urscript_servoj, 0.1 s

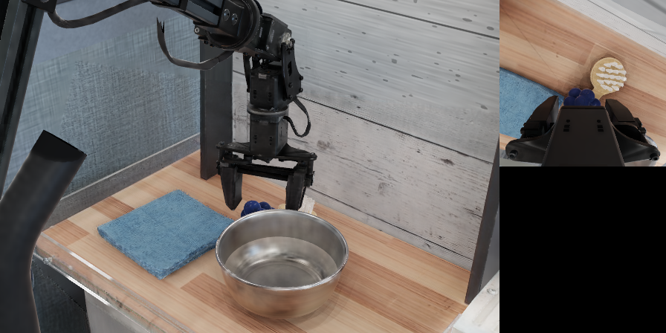R joints 14 30 -1 -1 66 -12, 362 79 42, -12 -8 -99, 44 -90 2, 55. Camera -89 -308 431, 64 58 -51, 67 -74 0
servoj([0.2398, 0.5221, -0.0129, -0.0223, 1.1439, -0.2166])
rq_move(4)

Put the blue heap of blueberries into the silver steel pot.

servoj([0.2391, 0.5299, 0.0094, -0.0237, 1.1143, -0.2157])
rq_move(0)
